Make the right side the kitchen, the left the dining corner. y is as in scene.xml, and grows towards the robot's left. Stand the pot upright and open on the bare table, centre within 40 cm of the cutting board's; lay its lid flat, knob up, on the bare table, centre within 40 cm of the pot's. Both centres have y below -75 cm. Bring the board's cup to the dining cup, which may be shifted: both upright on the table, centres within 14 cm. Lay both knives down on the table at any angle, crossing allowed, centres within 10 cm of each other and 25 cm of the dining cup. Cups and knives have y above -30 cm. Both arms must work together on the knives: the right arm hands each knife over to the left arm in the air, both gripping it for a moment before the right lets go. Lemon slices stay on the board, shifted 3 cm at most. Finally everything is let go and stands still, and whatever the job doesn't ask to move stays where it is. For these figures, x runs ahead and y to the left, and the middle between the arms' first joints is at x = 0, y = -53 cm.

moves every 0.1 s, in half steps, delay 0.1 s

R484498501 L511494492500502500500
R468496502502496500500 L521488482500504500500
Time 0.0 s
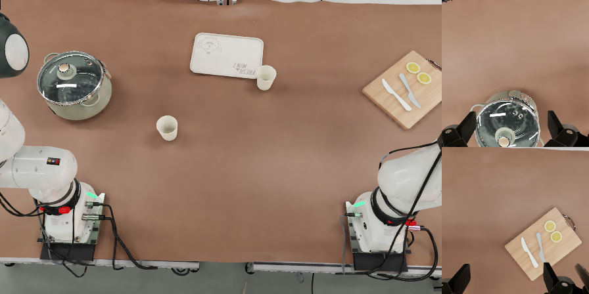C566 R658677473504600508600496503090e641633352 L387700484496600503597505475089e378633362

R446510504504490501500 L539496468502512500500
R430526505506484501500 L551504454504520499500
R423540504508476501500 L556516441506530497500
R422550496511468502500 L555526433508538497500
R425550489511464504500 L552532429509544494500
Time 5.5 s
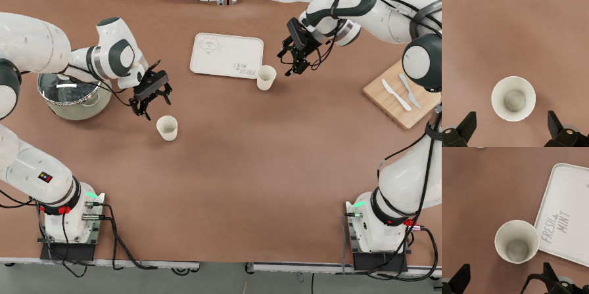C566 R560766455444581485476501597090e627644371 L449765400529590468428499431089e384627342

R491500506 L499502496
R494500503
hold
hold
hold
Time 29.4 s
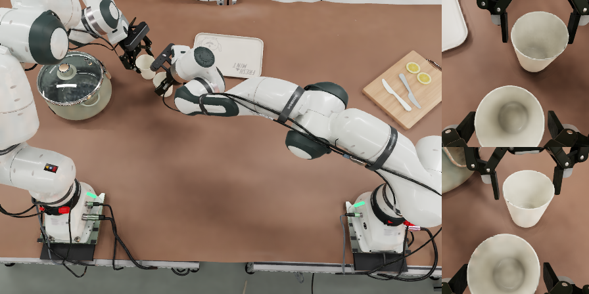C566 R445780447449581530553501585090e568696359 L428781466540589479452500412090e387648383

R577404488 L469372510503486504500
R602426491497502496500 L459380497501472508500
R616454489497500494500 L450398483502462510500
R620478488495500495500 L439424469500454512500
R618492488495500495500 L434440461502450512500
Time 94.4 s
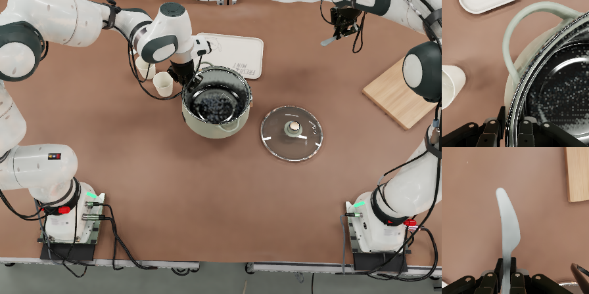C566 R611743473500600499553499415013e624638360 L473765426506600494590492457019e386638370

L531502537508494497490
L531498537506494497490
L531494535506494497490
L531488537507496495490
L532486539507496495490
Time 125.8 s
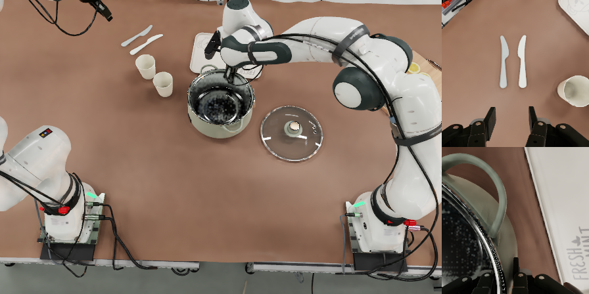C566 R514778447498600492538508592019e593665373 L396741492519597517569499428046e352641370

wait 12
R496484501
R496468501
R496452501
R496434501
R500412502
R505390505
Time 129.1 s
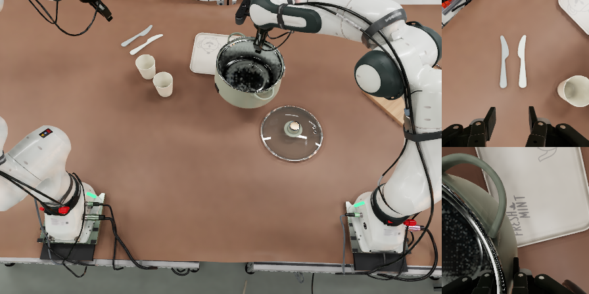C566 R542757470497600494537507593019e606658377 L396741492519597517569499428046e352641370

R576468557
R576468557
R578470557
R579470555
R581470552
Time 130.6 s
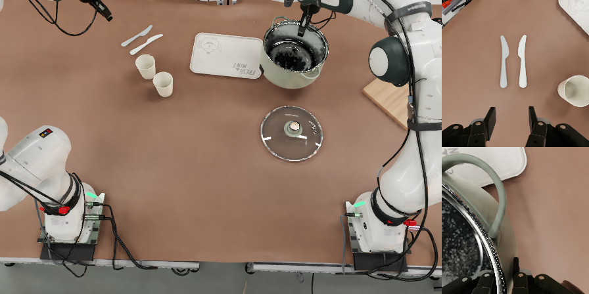C566 R587761494496600494537507592019e621662386 L396741492519597517569499428046e352641370

R592468524
R594468523
R594470523
R596472523
R596474523
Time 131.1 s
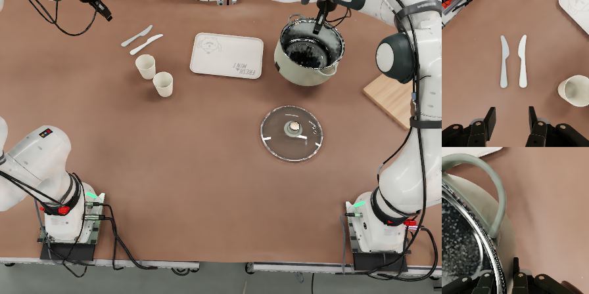C566 R603762498496600494537507592019e626663388 L396741492519597518569500428046e352641370

R595474521
R593478521
R589478520
R568476516
R557478514
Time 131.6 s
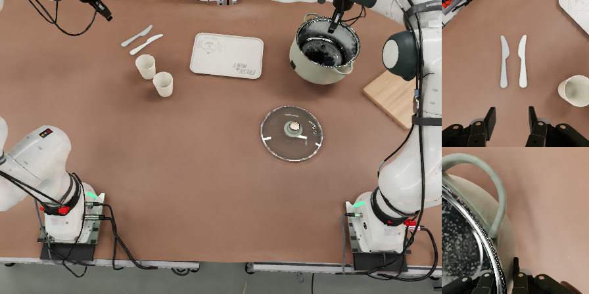C566 R618764501496600494538507592019e631665390 L396741492519597518569500428046e352641370

R549478511
R545478512
R545478510
R538474509
R532476506
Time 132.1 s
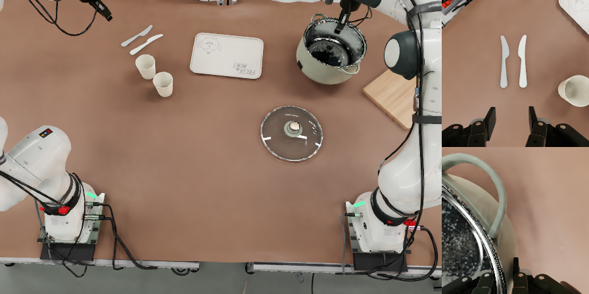C566 R624767502496600494538508592019e634667391 L396741492519597518569500428046e352641370

R525478505
R523480506
R523482506
R524484508
R524480508
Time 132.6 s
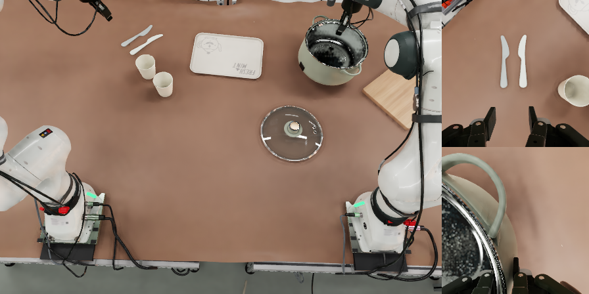C566 R626769502496600493538508592019e634668392 L396741492519597518569500428046e352641370

R522474508
R520470507
R518466507
R518464507
R518464507
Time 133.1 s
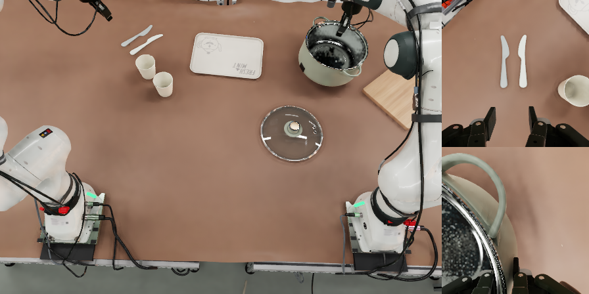C566 R627770503496600493538508592019e635669392 L396741492519597518569500428046e352641370

R515468503
R510478498
R503490493
R499500492
R497506494
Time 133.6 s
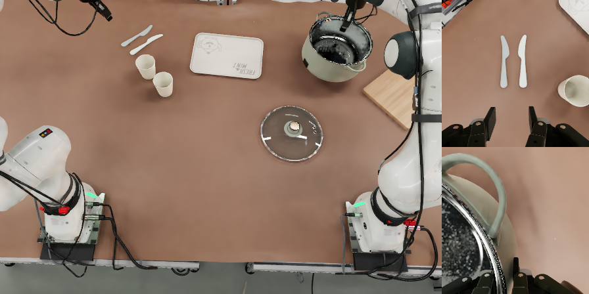C566 R629765504496600492538509592019e635669392 L396741492519597518569500428046e352641370

R497506496
hold
hold
R502496500
R502496500
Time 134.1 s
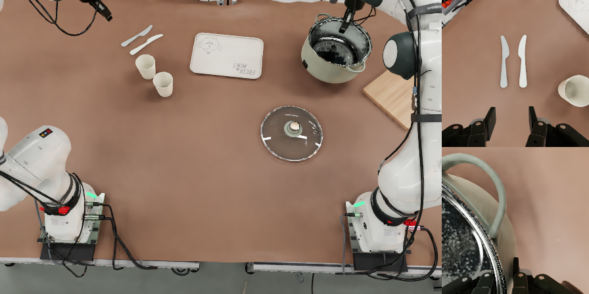C566 R629767504497600492538509592019e635670393 L396741492519597518569500428046e352641370

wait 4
R500508498
R500520498
R500532498
R500542498
R500538500
R498538502
R498534502
R498530502
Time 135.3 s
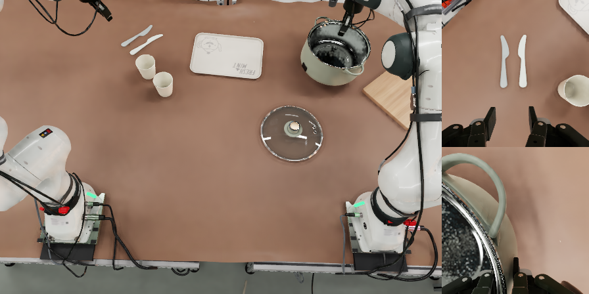C566 R629772503497600491538510592019e634672394 L396741492519597517569500428046e352641370

R498524500
R498522500
R498524500
R498526500
R498526500
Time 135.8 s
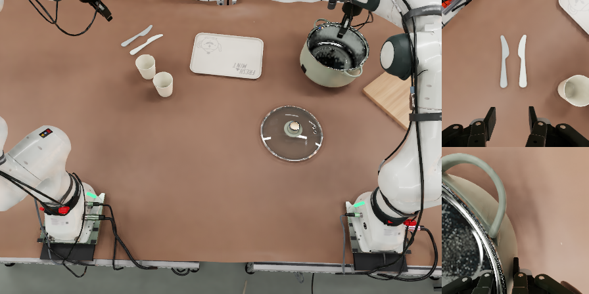C566 R629775503497600491538510592019e634673394 L396741492519597517569500428046e352641370

R498522498
R498518498
R498512498
R498510498
R498508498
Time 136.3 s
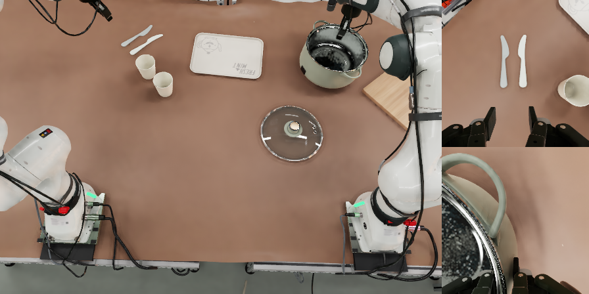C566 R629776504497600491538510592019e634674395 L396741492519597517569500428046e352641370

R498508498
R498508498
R497506496
R497502496
hold
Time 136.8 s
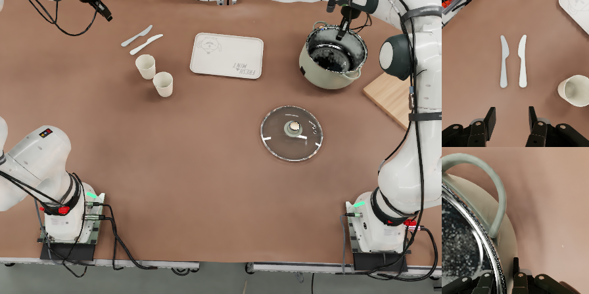C566 R629778504497600492538509592019e634674395 L396741492519597517569500428046e352641370

R500496498
R500494498
R500494498
R500494498
R500494498
R502494498
R502496498
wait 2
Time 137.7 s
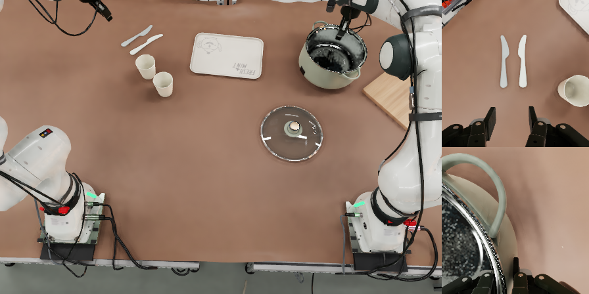C566 R628777504497600492538509592019e634673395 L396741492519597517569500428046e352641370

R501502496
hold
hold
hold
hold
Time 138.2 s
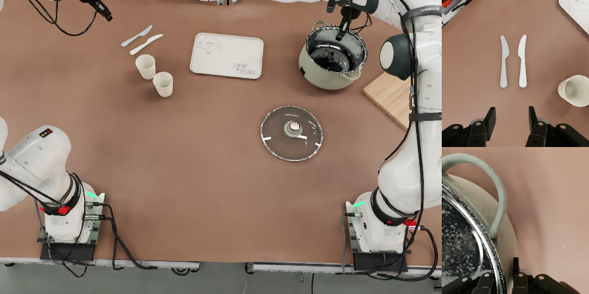C566 R629778503497600492538509592019e634673394 L396741492519597517569500428046e352641370

hold
R500498502500500500537
R500500500500500500537
R500500500500500500537
R502510502502500500526
R502530502500500498514
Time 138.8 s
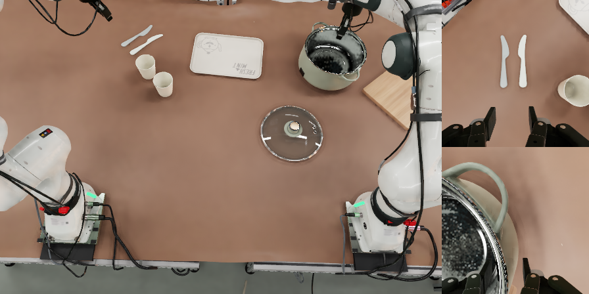C566 R628772503496600492538509592055e635671394 L396741492519597517569500428046e352641370

R502542500
R503538506
R502528512
R501514514
R501504514
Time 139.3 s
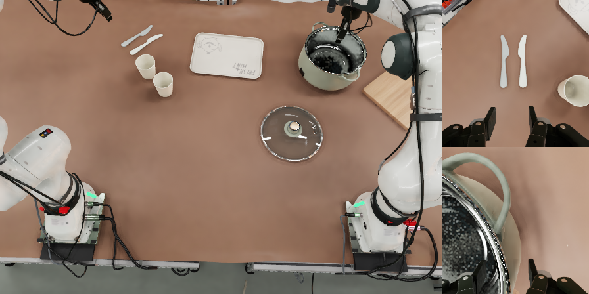C566 R628778502496599491538510592056e635672394 L396741492519597517569500428046e352641370

R502494512
R502492510
R501494506
R502480502
R502464500
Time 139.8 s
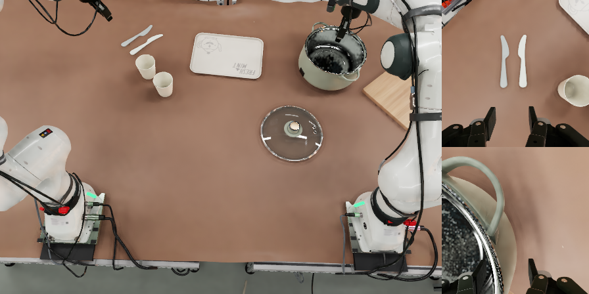C566 R628777504496600493538508592056e635673394 L396741492519597517569500428046e352641370

R501440496
R503422493
R504408489
R503400485
R505400473499500496500
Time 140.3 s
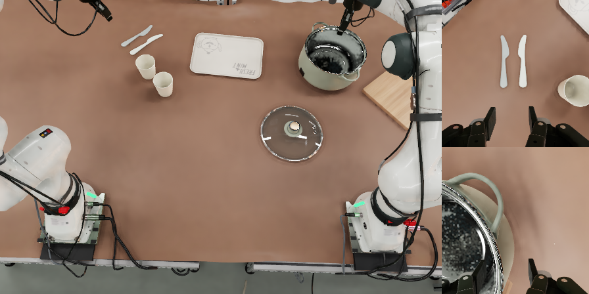C566 R628765506496600493538508592056e635670393 L396741492519597517569500428046e352641370

R507404460503500495500
R508414444505500495500
R510420423505500493500
R512428410505500493500
R514432402506498491500
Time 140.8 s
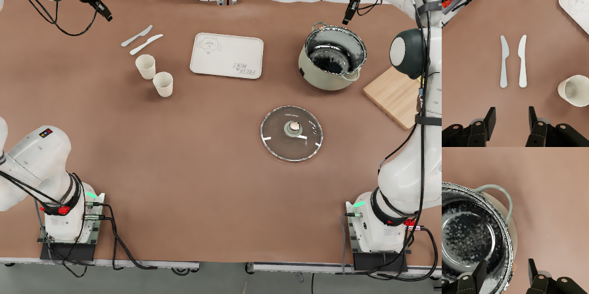C566 R627750502496600497538504592056e635660386 L396741492519597517569500428046e352641370

R514442402504498491500
R515450406504498491500
R512468424502500491500
R512484443501500494500
R513496459501500494500
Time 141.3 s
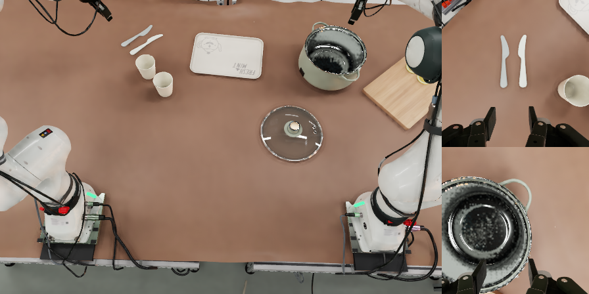C566 R628741492498600500538501592056e635648376 L396741492519597517569500428046e352641370

R513502469501498494500
R512504475501498494500
R510500476501498494500
R508498476
R504498477
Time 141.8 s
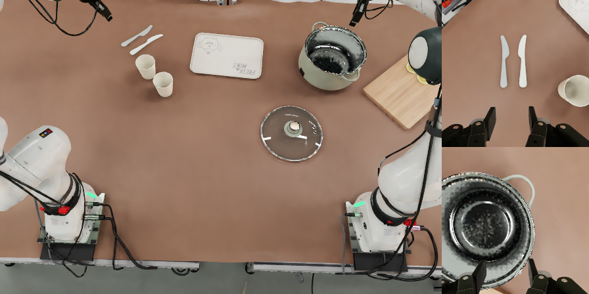C566 R629741491500600500538500593056e635646374 L396741492519597517569500428046e352641370

R503500483
R502504491
R502506500
R501506504
R499504506
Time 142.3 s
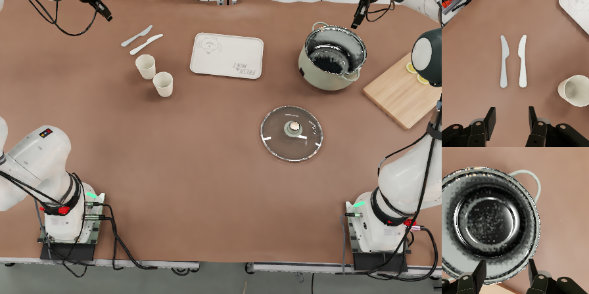C566 R630741488500600500538500593056e635644371 L396741492519597517569500428046e352641370

R499502506
R499502506
R499502506
R499502506
R499502506
R499502506
R499502506
R499502506
R499502506
R499500506
R499500504
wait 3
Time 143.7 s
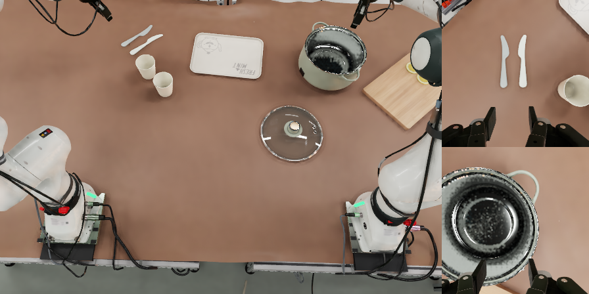C566 R629741489500600500538500593056e635645372 L396741492519597517569500428046e352641370

hold
hold
hold
hold
hold
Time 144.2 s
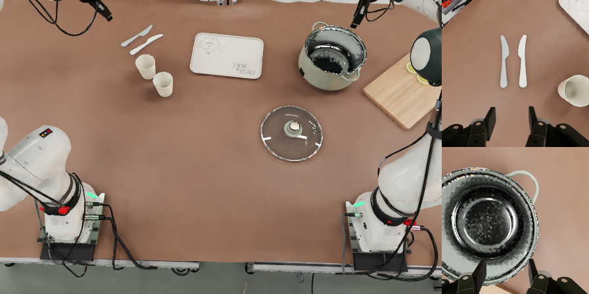C566 R629741489500600500538499593056e635645372 L396741492519597517569500428046e352641370

done
